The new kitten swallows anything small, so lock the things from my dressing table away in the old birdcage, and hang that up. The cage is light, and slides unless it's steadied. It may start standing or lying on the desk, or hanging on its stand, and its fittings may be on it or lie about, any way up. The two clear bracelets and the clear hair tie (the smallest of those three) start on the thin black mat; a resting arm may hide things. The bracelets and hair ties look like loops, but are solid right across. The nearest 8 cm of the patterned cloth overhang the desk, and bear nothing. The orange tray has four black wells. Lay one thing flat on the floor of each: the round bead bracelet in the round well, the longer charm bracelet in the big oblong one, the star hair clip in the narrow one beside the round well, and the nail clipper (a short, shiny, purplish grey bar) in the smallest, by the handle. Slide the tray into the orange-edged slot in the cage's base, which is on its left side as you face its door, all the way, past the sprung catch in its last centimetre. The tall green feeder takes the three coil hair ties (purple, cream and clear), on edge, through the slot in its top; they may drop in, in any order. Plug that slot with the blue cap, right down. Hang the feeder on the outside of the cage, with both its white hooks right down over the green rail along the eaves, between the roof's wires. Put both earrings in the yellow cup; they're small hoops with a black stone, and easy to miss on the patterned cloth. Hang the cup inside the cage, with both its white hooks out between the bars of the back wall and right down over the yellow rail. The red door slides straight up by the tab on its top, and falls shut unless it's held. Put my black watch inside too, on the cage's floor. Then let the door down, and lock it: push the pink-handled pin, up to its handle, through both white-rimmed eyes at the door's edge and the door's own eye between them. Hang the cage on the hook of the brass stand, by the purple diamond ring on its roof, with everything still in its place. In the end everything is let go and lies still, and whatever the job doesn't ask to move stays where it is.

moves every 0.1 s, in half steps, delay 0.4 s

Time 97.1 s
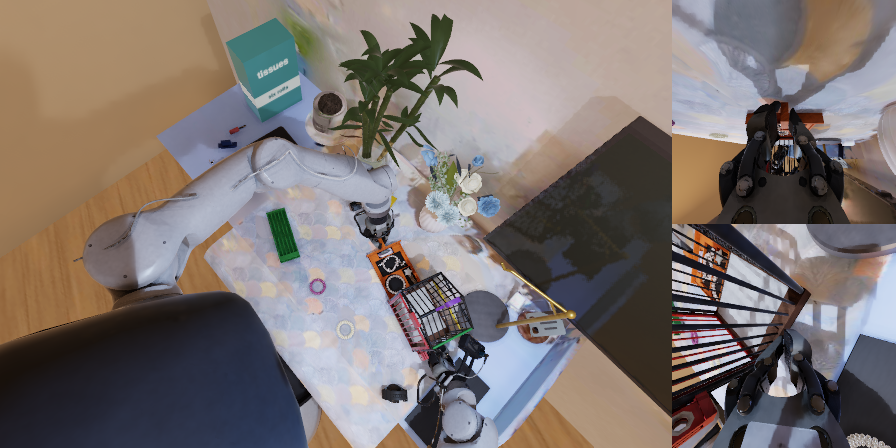C568 R569754257497571571575548455000e532663161 L534750333516593466590500543010e464644340

L505500479
L507498480
L505498482
L504500481
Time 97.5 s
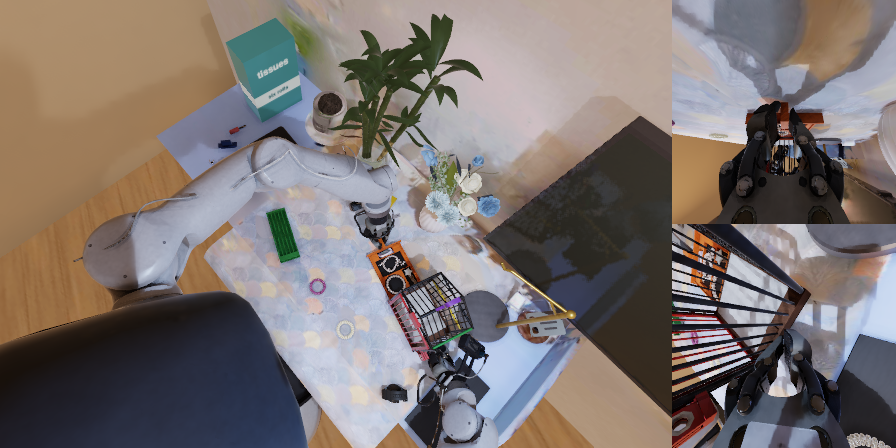C568 R569754257497571571575548455000e532663161 L534750333516593467590500543010e464644340

L502500490
L500500497
L496500502
L496500502
L495502507
L495502511
L492502514e508492496
L491502513e510490497
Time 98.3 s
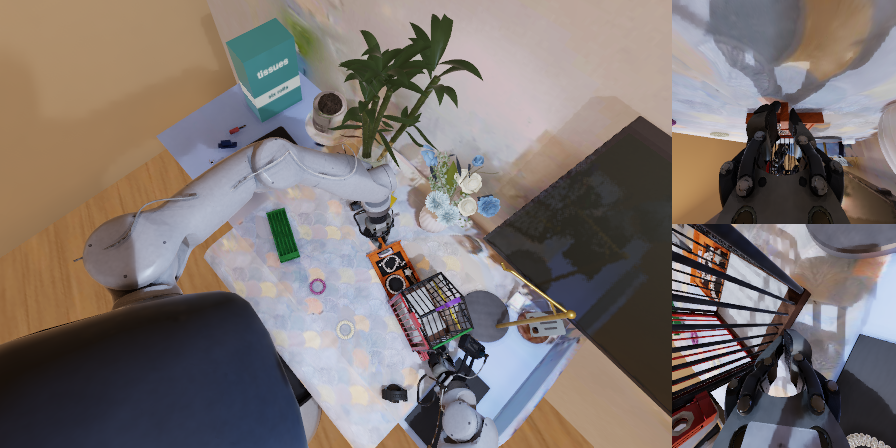C568 R569754257497571571575548455000e532663161 L534749333516592465591500542010e464645340

L495502514
L501502506
hold
hold
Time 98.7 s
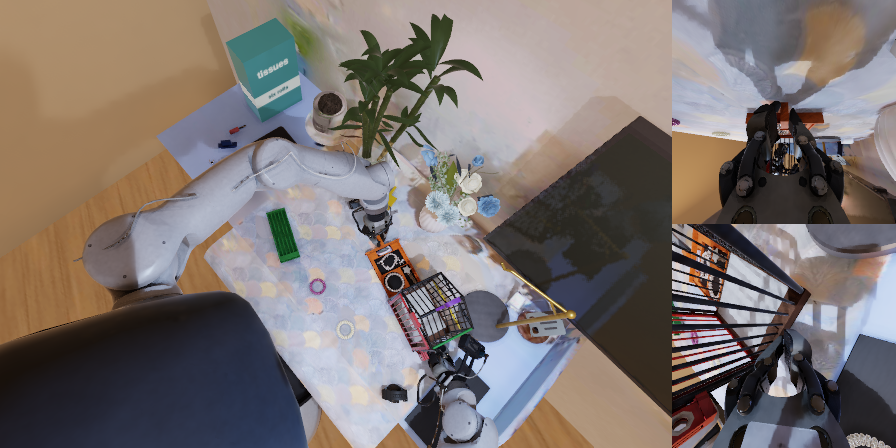C568 R569754257497571571575548455000e532663161 L532749335516592464591501542010e464644340

hold
hold
hold
hold
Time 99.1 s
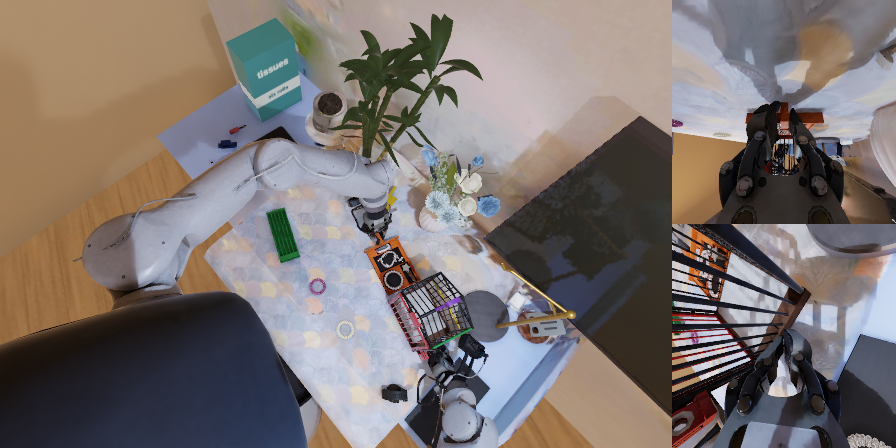C568 R569754257497571571575548455000e532663161 L532750336516592465591500542010e465643340

hold
L504498491
L509498484
L508496486
L509496487
L509496487
L509496487
L509496487
L509498484e514490490
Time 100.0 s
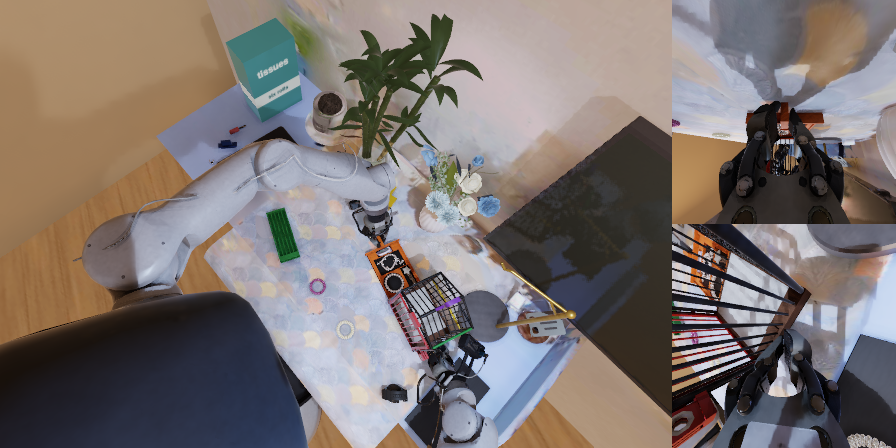C568 R569754257497571571575548455000e532663161 L533750334515592465591501542010e465643340

L511496481e515488489
L508496481
L508496481
L507496480
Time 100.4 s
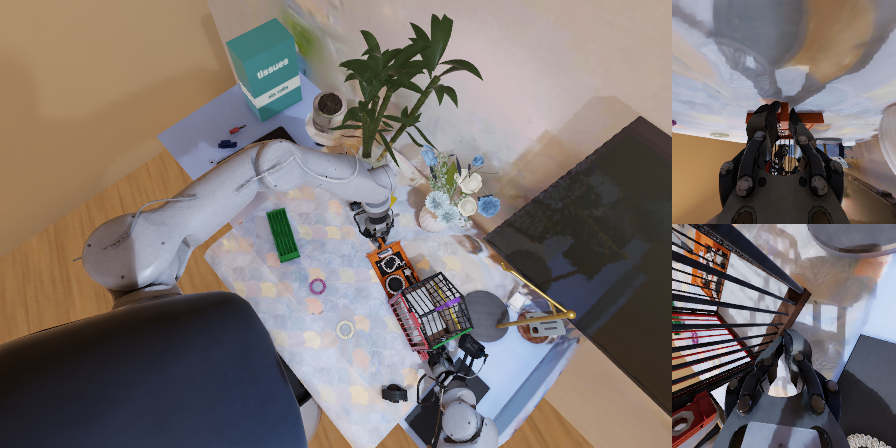C568 R569754257497571571575548455000e532663161 L534750333515593466591501543010e466643339

L507496480
L507496480
L507496480
L507496480
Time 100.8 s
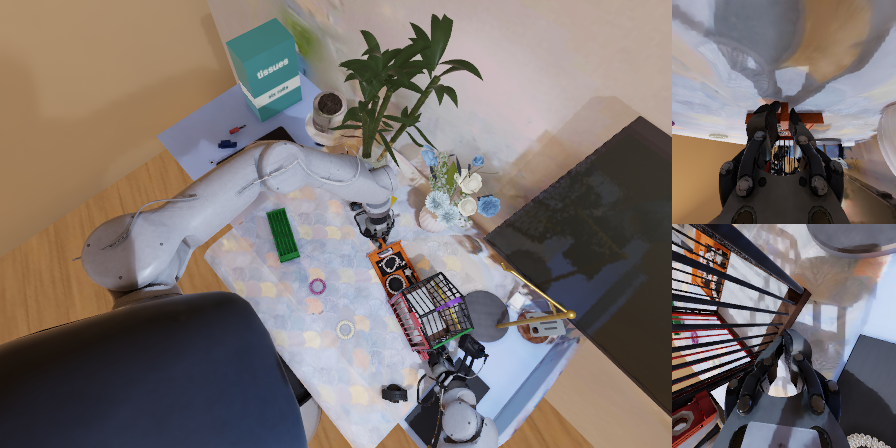C568 R569754257497571571575548455000e532663161 L534750333515593467591500542010e467642339

L507496480
L507496480
L507496480
L502498490
L500498497
L499498502
hold
L497498508
L494500513
L493502517
L491502516e506496495
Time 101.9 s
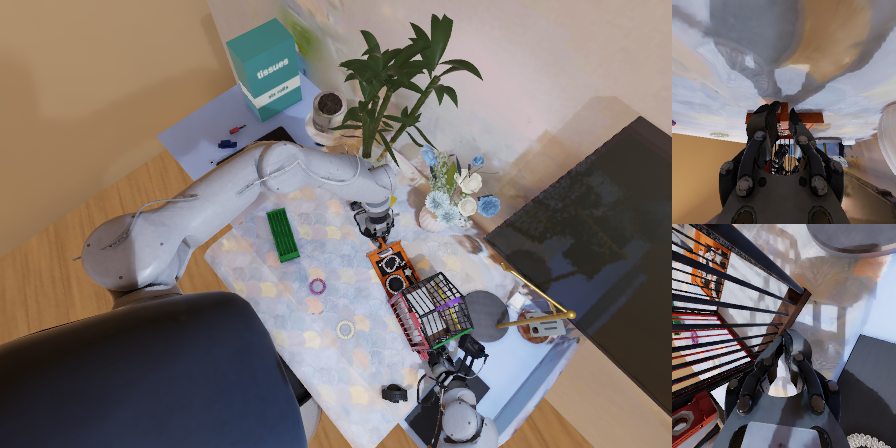C568 R569754257497571571575548455000e532663161 L534750333516592465591500542010e467642339

L494500513e509494494
L497500508
hold
hold
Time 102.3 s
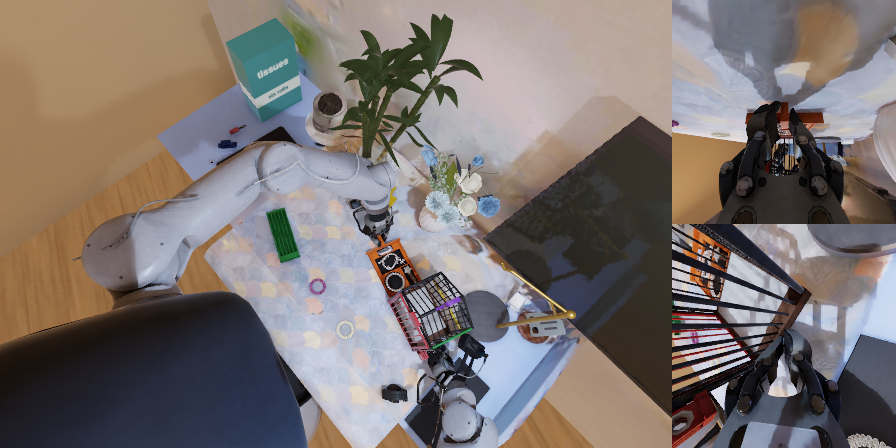C568 R569754257497571571575548455000e532663161 L533750335516592464591501542010e467642338

hold
L503498495
L507498490
L508498486497502500491
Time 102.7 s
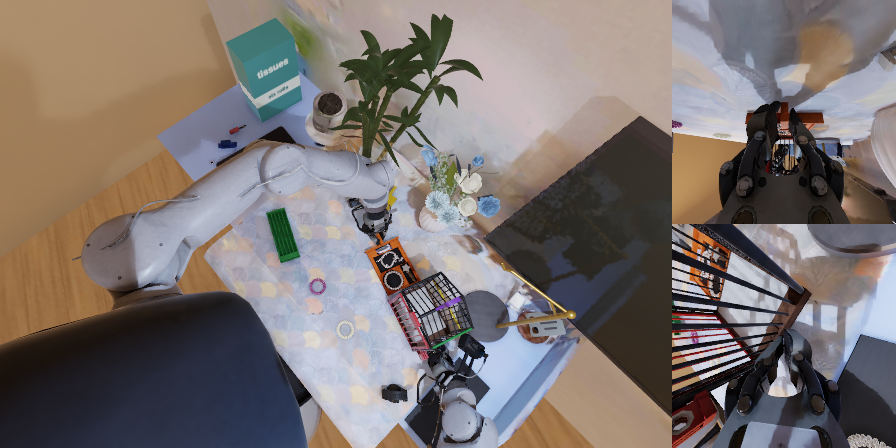C568 R569754257497571571575548455000e532663161 L532750336516592465591501542010e468642338

L507496490
hold
hold
hold
hold
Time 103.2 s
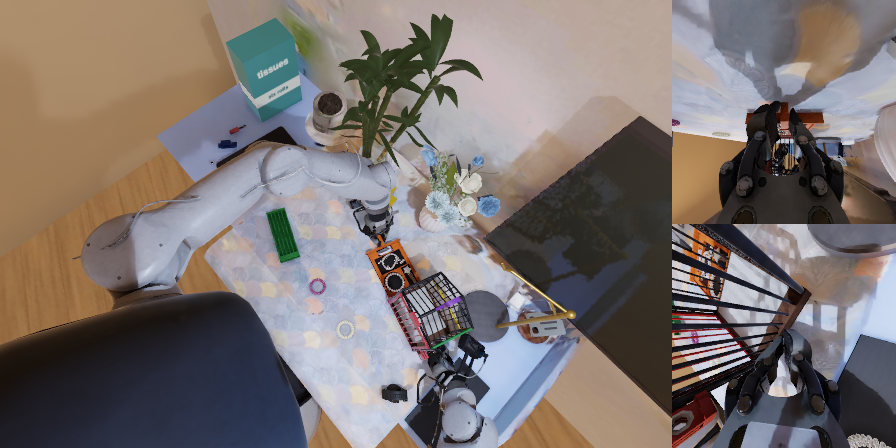C568 R569754257497571571575548455000e532663161 L533750334515592464591501541010e468642337

hold
L501502496
L503504492
L504502488
L506500487
L506500487
L508500481
L507500483
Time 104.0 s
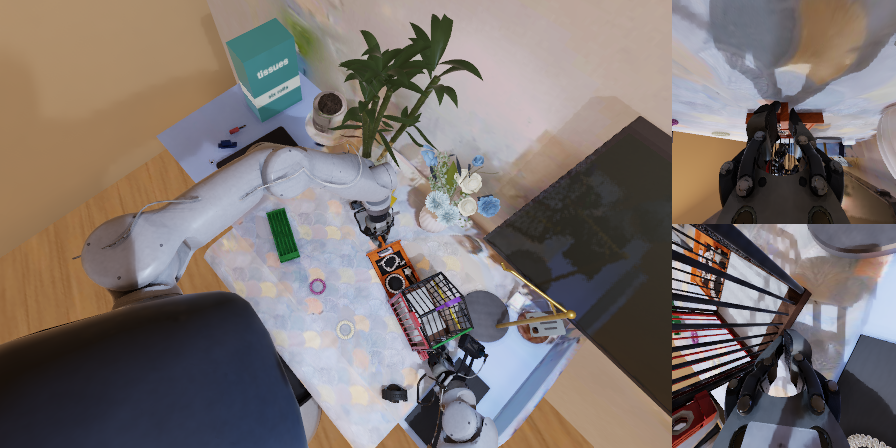C568 R569754257497571571575548455000e532663161 L534750333515592464591501541010e469642337

L507498483
L507498483
L507500483
L505500482
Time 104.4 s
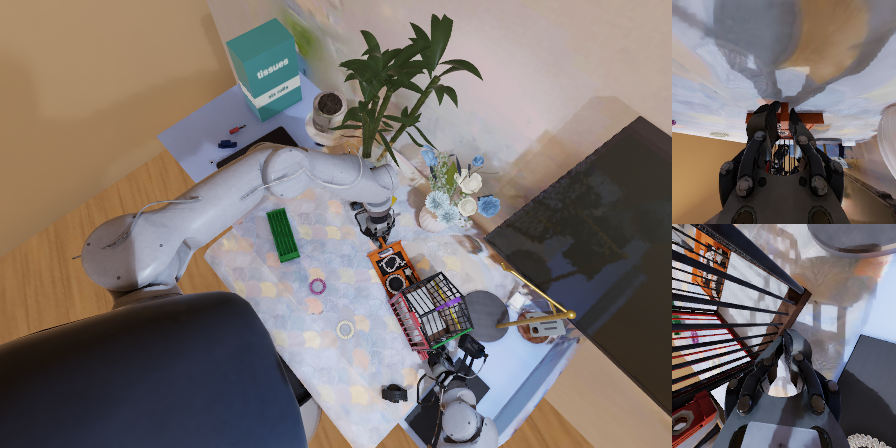C568 R569754257497571571575548455000e532663161 L534750333515593465591501542010e469642337

L505498482
L505498482
L505498482
L505498482
L505498482
L502498490
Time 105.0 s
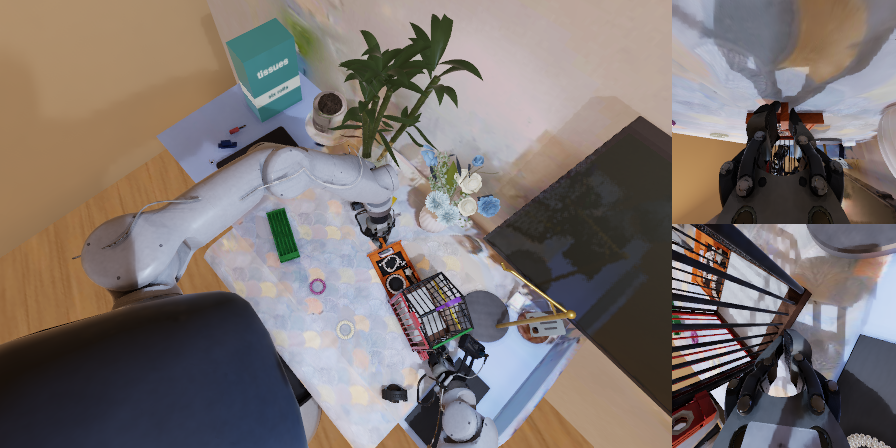C568 R569754257497571571575548455000e532663161 L534750333515593466591501542010e469642337

L500500497
hold
L497496500
L495494504
L499494502
L501496498
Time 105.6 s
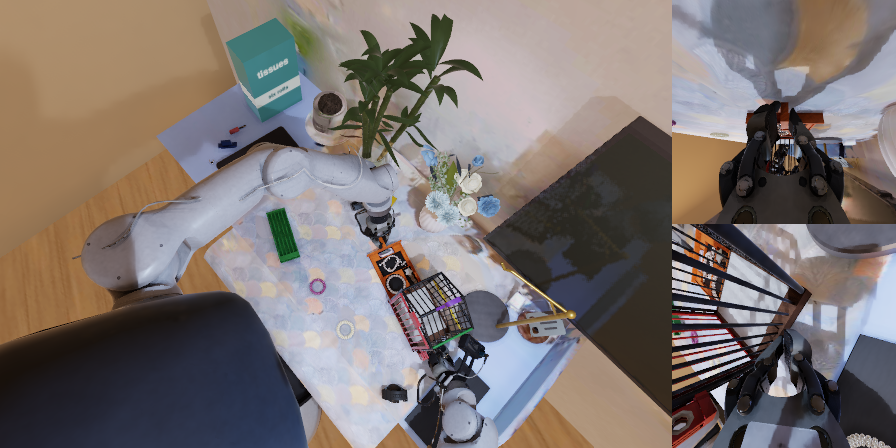C568 R569754257497571571575548455000e532663161 L534750333515592464591501541010e469642337

L501498496
L502500497e509490494
L502502497e510492492
hold
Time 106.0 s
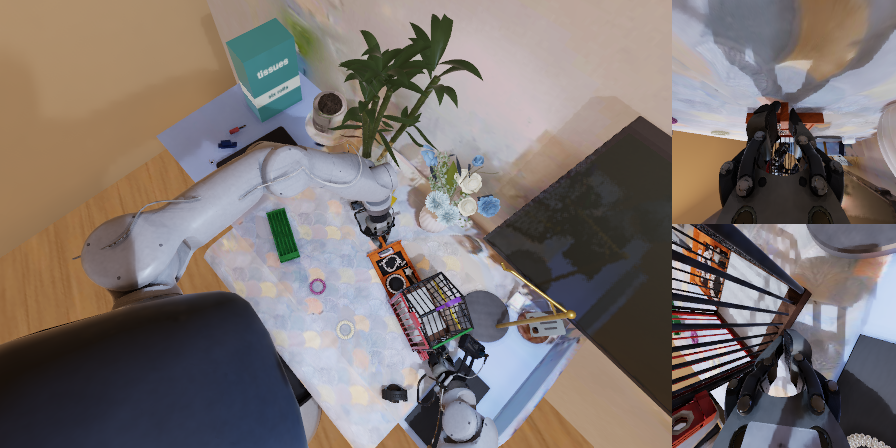C568 R569754257497571571575548455000e532663161 L534749333515592464591501541010e469641337

L500502503
L502502501
L502504501
L500506500
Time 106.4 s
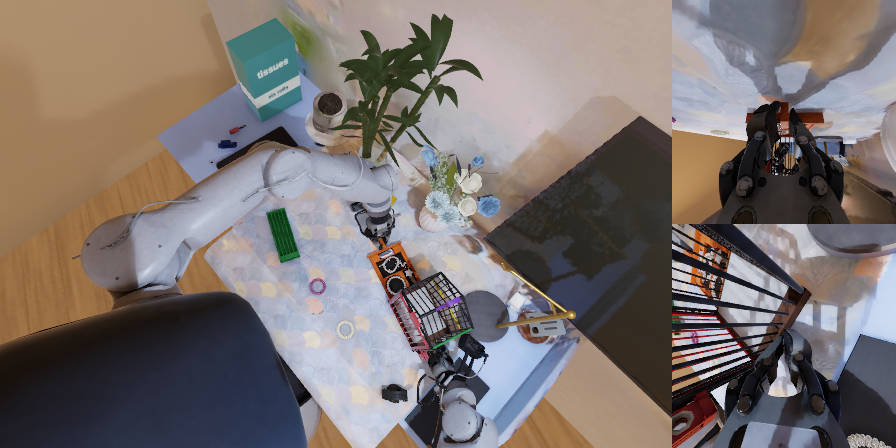C568 R569754257497571571575548455000e532663161 L534749332515592463591502541010e470641336

L497504500
hold
hold
hold
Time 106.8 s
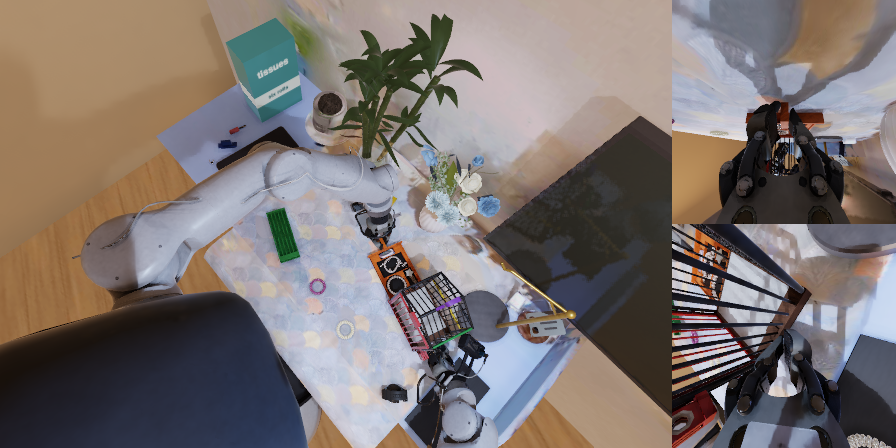C568 R569754257497571571575548455000e532663161 L535750332516592463591501541010e470641336

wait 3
L503500492
L508500481
L516500467
L521500453
L522500440
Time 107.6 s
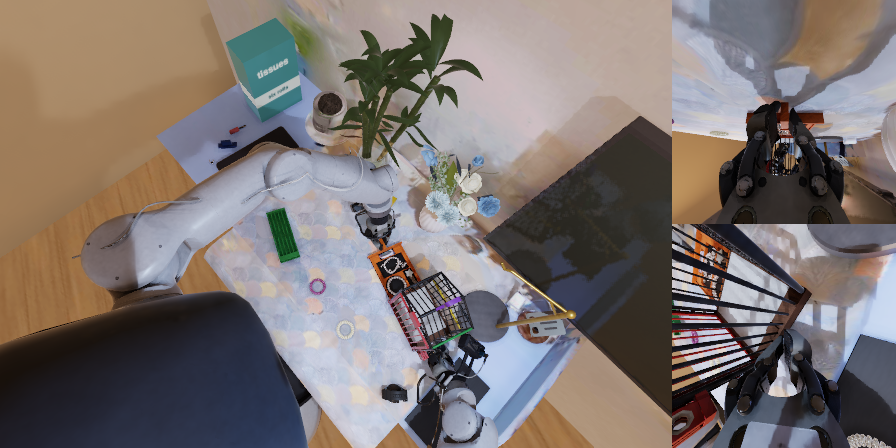C568 R569754257497571571575548455000e532663161 L535750332515592464591501542010e471641335

L523500436
L525500432
L500500500500500500491
L500500500500500500491
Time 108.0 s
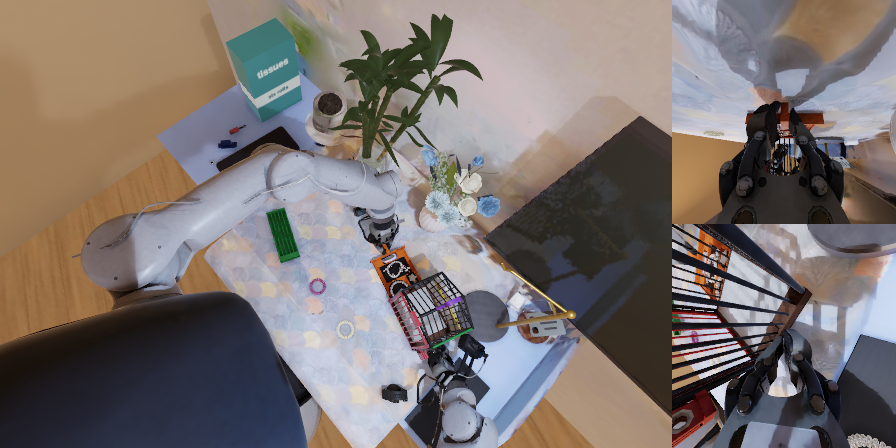C568 R569754257497571571575548455000e532663161 L538750326515592465591501542011e472640334

L505498486
L503498495
L502498497
L502498497
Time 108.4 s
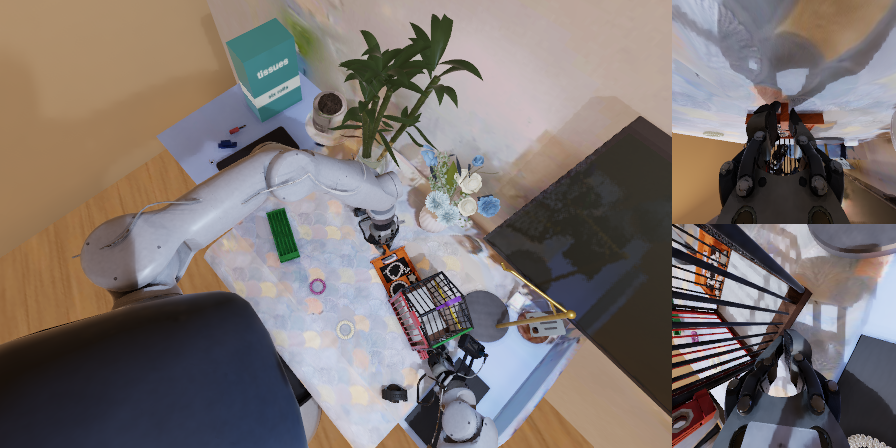C568 R569754257497570571575548455000e532663161 L537750326515593466591501542011e472640334

L508500496498502499491
L512500494497504500491
L511500488
L510500485
L509498484
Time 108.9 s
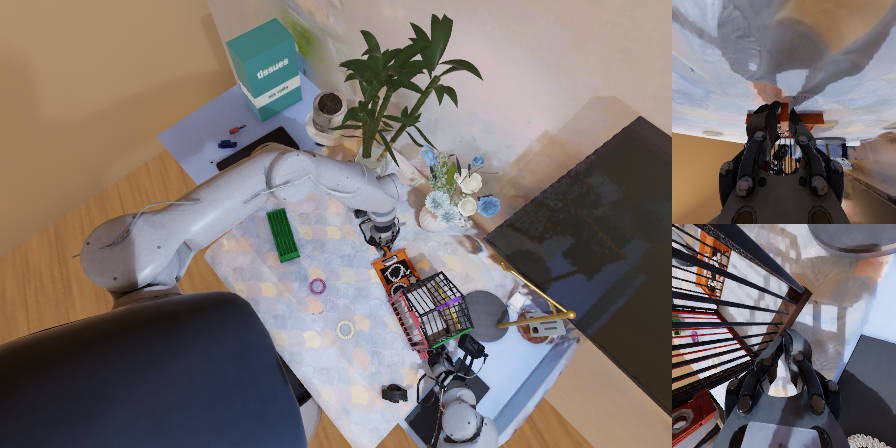C568 R569754257497570571575548455000e532663161 L537750326515593466591501542011e472640334

L507498483
L508498481
L508498481
L508498481
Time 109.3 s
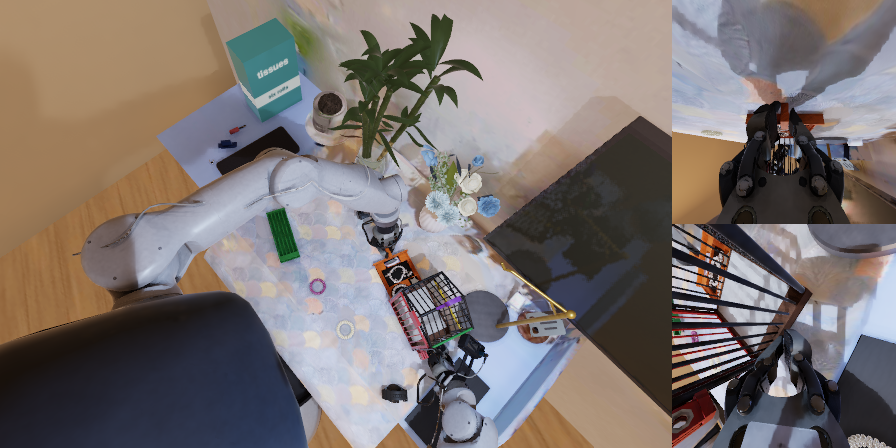C568 R569754257497570571575548455000e532663161 L539750325514593465591502540011e473641332

L508498481
L508498481
L508498481e511494488
L510498482e511494488
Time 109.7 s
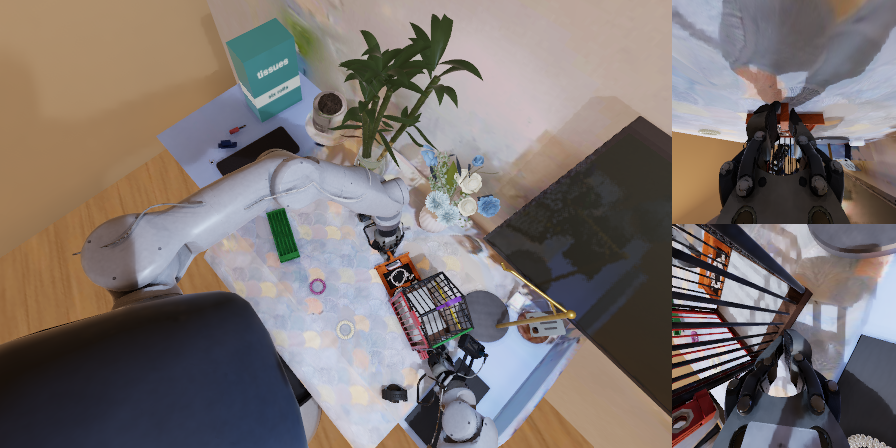C568 R569754257497570571575548455000e532663161 L540750323514593465591502541011e474641331

L508500486
L506500487
L508500486
L508498481
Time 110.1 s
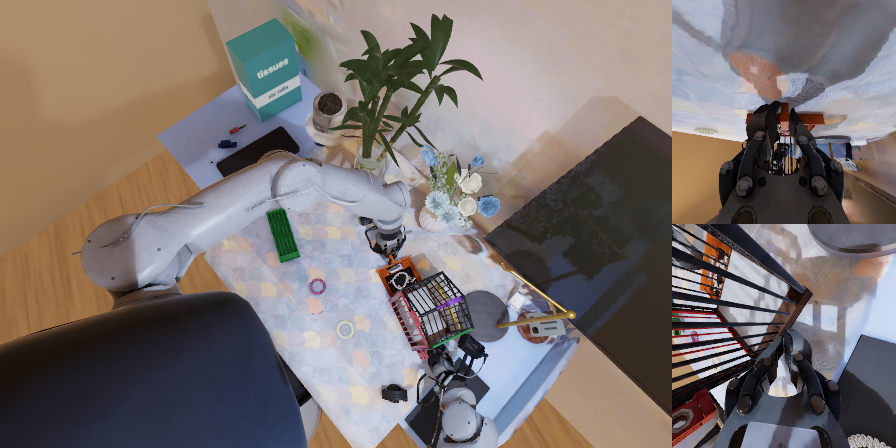C568 R569754257497570571575548455000e532663161 L541750319514592465591502540011e475641330

L500500500500500500491
L500500500
hold
hold
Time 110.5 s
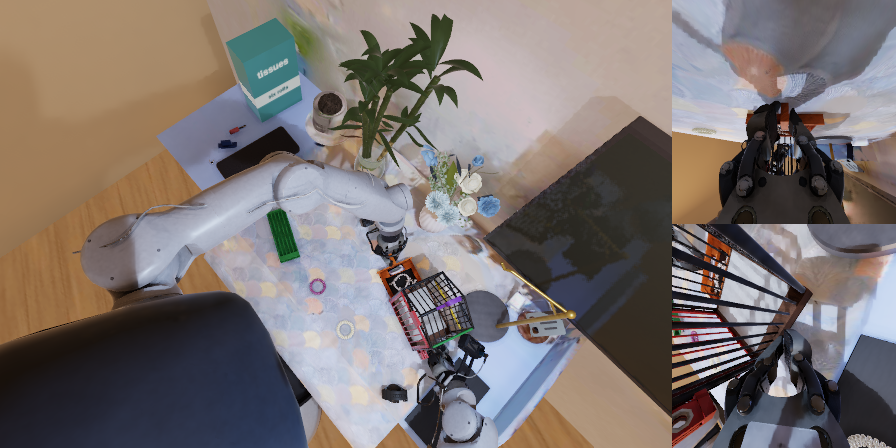C568 R569754257497571571575548455000e532663161 L542750319513593466591502541011e476641329

hold
L502498494
L505496489
L505496489
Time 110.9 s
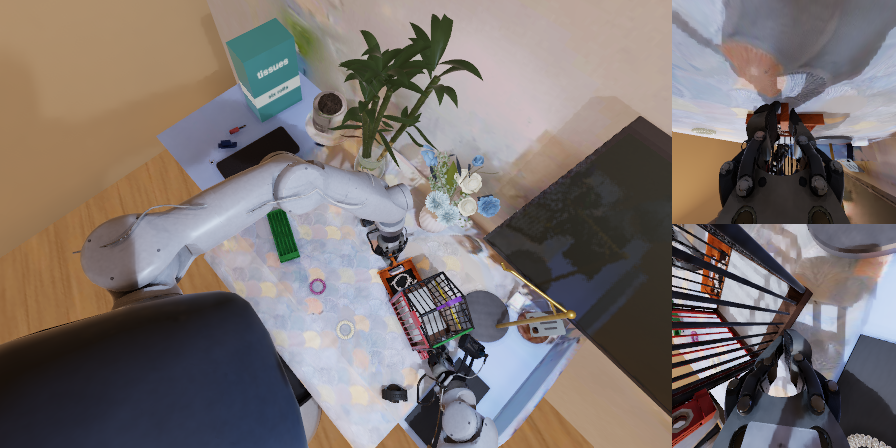C568 R569754257497571571575548455000e532663161 L542750319514593466591502541010e476641329

L506496487
L508496486
L510498482
L510498482
L510498482
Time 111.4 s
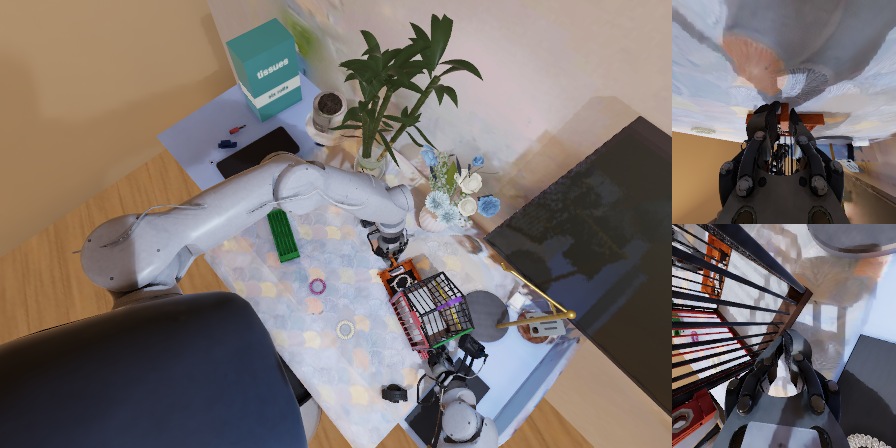C568 R569754257497571571575548455000e532663161 L542750318513593466591502541010e476640329

L509498484
L508498481
L510498478
L510498475
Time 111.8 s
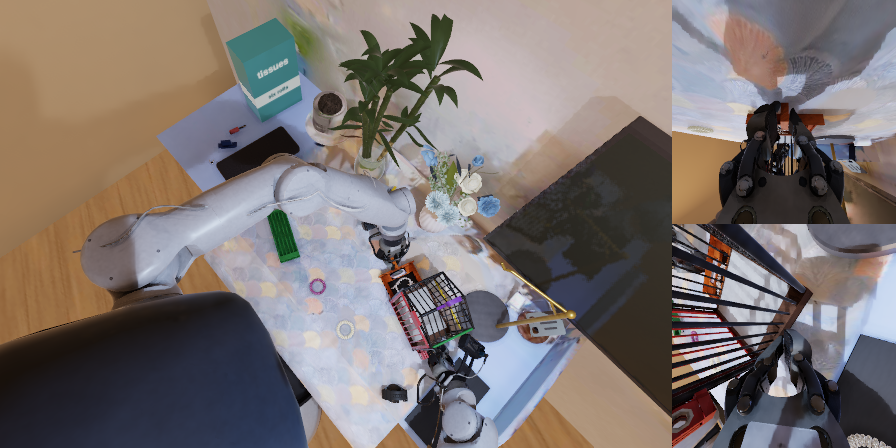C568 R569754257497571571575548455000e532663161 L543750316513593466591502541010e477640328

L500500500500500500491
L500500500
hold
hold
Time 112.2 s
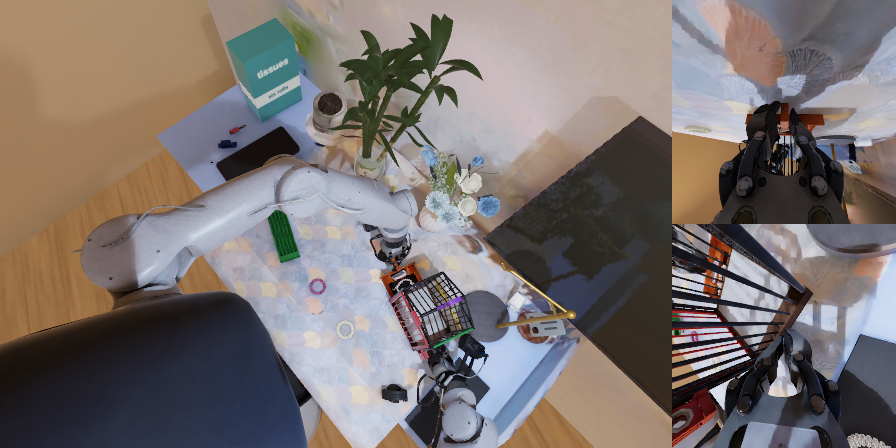C568 R569754257497571571575548455000e532663161 L544750314513593466591502541011e477640327

hold
hold
L503498492
L502496487
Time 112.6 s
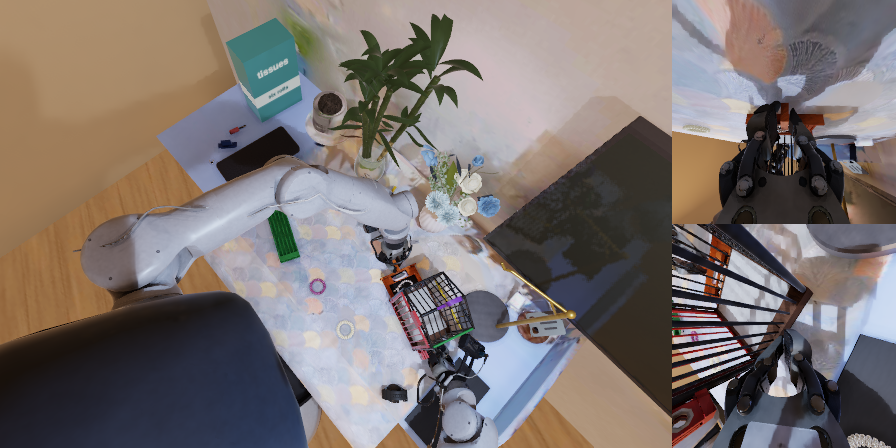C568 R569754257497571571575548455000e532663161 L544750314513593466591502541010e478640327

L505498482
L509498480
L509498480
L508498481
L508498481e496510502
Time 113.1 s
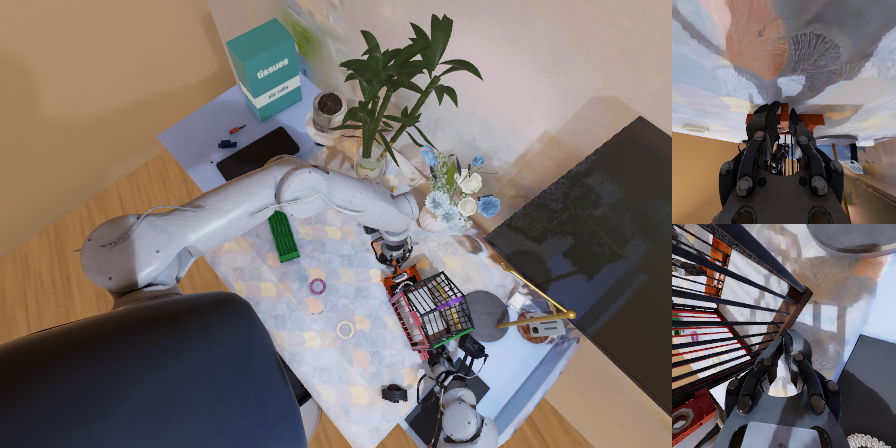C568 R569754257497571571575548455000e532663161 L544750312513594467591502541010e478640326

L510498478e496512502
L508498479
L508498481
L509498480
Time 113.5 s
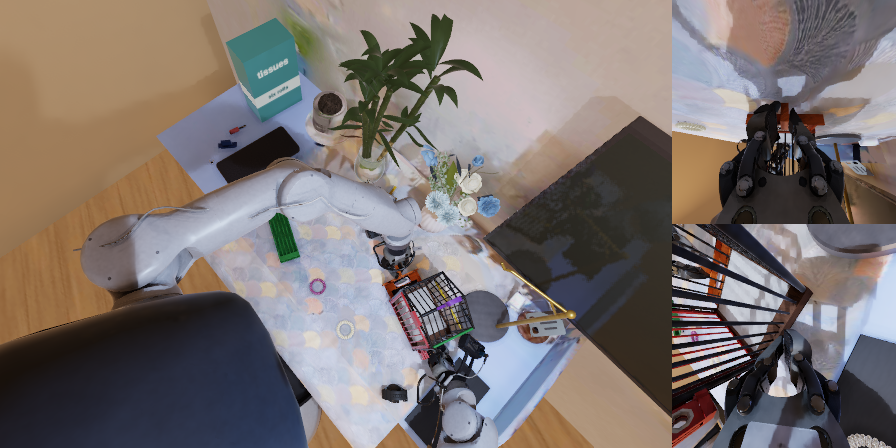C568 R569754257497571571575548455000e532663161 L546750309513594468591501540010e479640325

L509498480
L510498482
L510498482
L510498482e498512499
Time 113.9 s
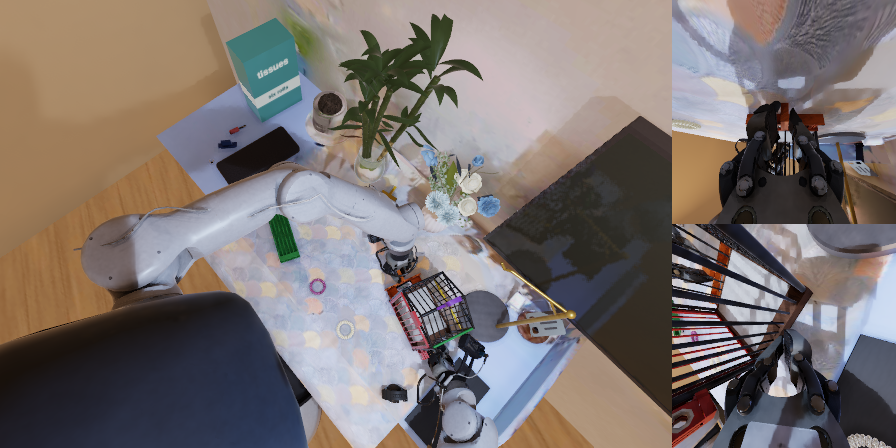C568 R569754257497571571575548455000e532663161 L547749305513593467591502541011e479642324

L511498481e496514499
L506500487
L506500485
L507498480
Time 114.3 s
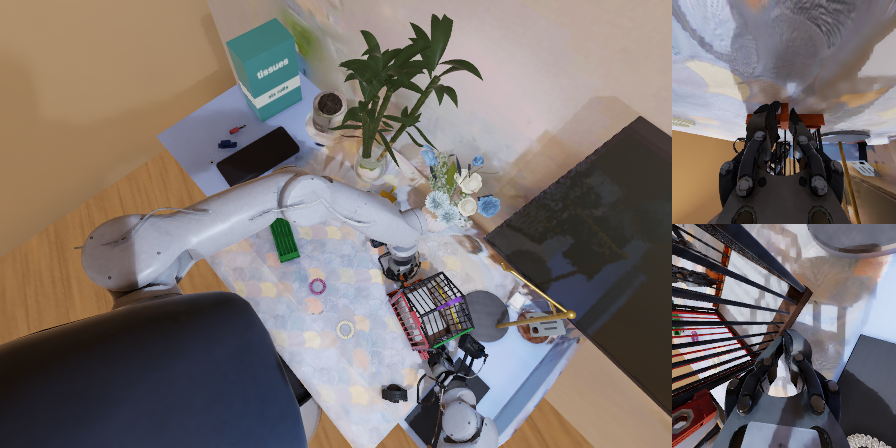C568 R569754257497571571575548455000e532663161 L549749302513594467591502540011e480642323

L506498477
L508500474
L508500471
L507500480
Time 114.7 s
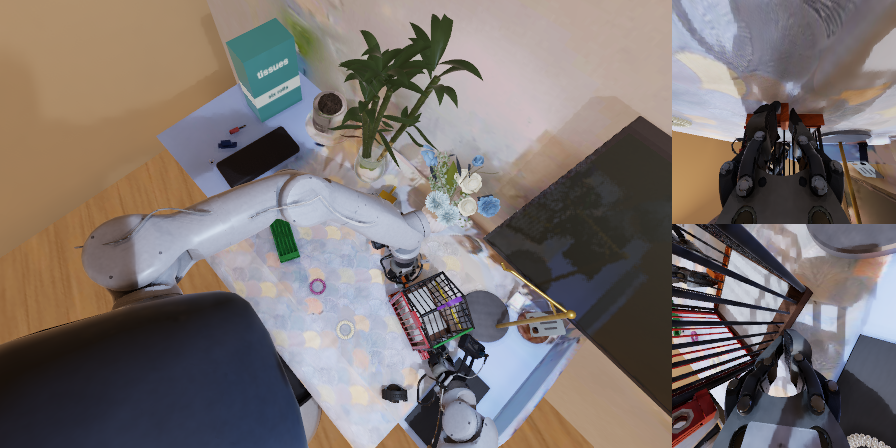C568 R569754257497571571575548455000e532663161 L550749301512594468591502541010e479644323

L507498480
L504498481
L503498482e496508502
L503498482e496508502
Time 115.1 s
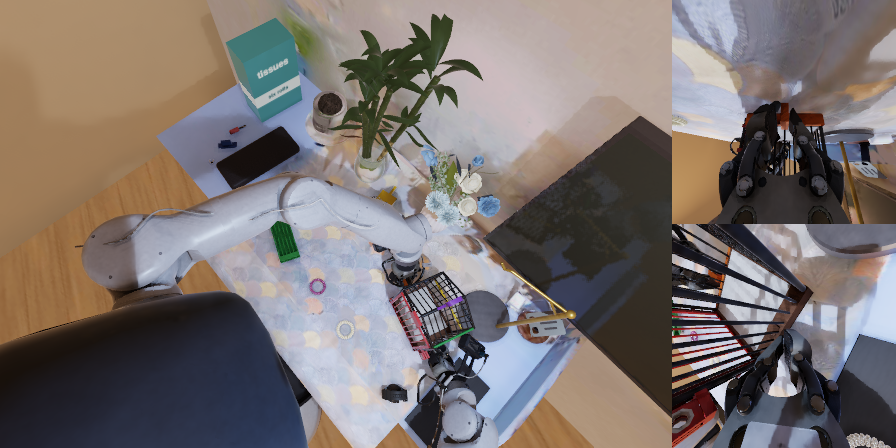C568 R569754257497571571575548455000e532663161 L551749299513594468591502541011e480644322

L502498480494500498491
L501498481494500498491
L501498481
L501498481
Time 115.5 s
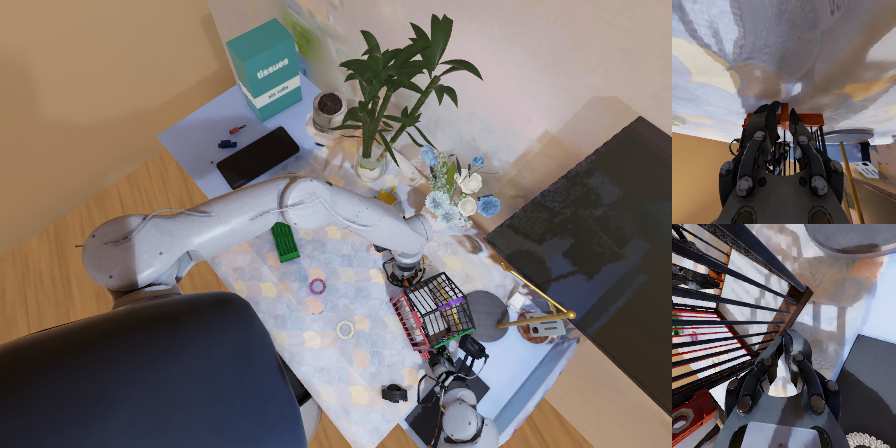C568 R569754257497571571575548455000e532663161 L551749299513594469591501541011e480645322

L501498481
L503498478
L504498476
L505496472
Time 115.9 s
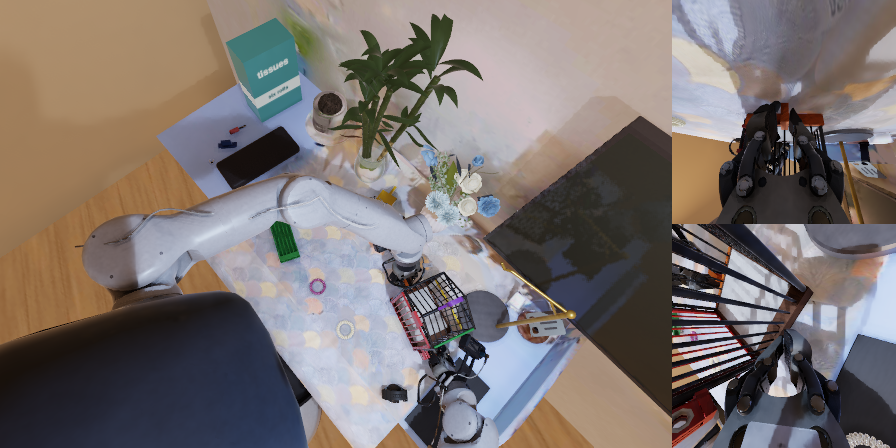C568 R569754257497571571575548455000e532663161 L551749299513594469591501541011e479645322

R496500502 L506496470
R496500502 L505496472
R495500504 L505496472494500498491
R495500504 L504496473494500498491
R495500504 L504496473494500498491
R493500503 L504496473493502500491
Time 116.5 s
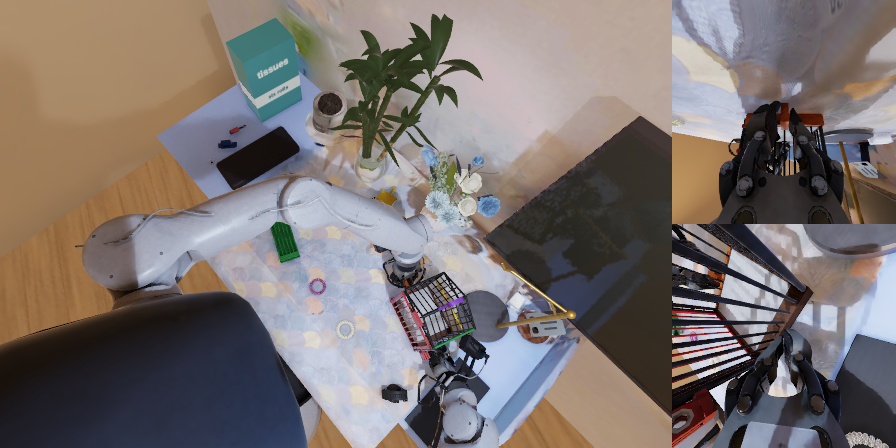C568 R569754256498571571575548455000e532663161 L551749299513594469591501541011e480645322

R493500503 L504496473493502500491
R493500503 L504496473494500498491
R494500505 L504496473494500498491
R492500504 L503496475494500498491
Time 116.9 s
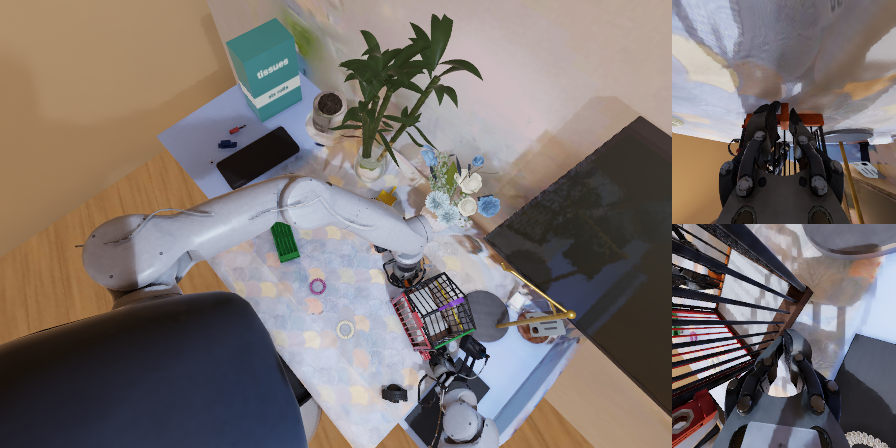C568 R569754256498571571575548455000e532663161 L551749298513594469591501541011e480645322

R492500504 L503496475493500500491
R492500504 L503496475493500500491
R492500504 L499496480494502498491
R492500504 L499496484494502498491
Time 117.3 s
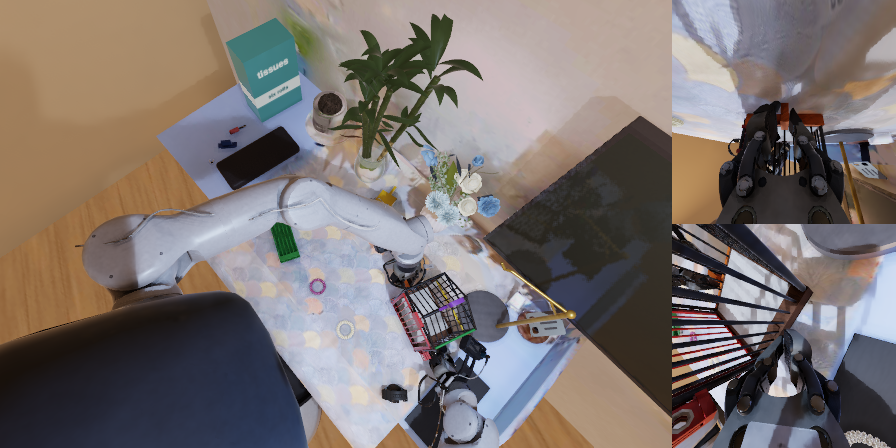C568 R570754256498571571575548455000e532663161 L551749298513594469591501541011e480645321

R492500504 L495494489493500500491
R492500504 L496494492
R494500505 L499496492496500499521
R495500504 L501496491497500500521
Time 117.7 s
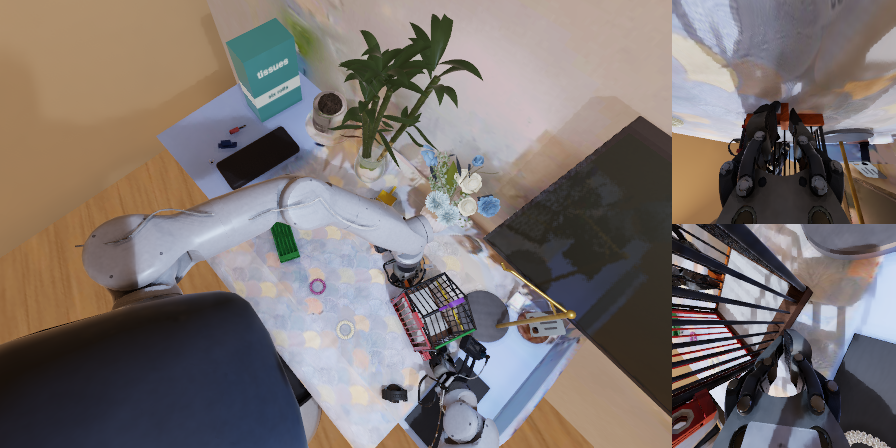C568 R570754256498571571575548455000e532663161 L551749298513594469591501541011e480645322

R496500502 L501496496498500499516
L501496496
L502498494
L503498495
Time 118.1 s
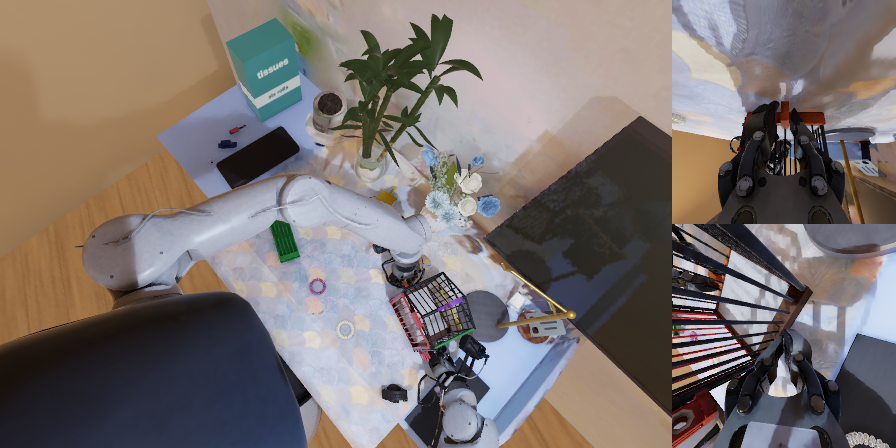C568 R569754257497571571575548455000e532663161 L551749298513593467591502541028e479645323

L501498496
L501498496
L501498496
L502498497
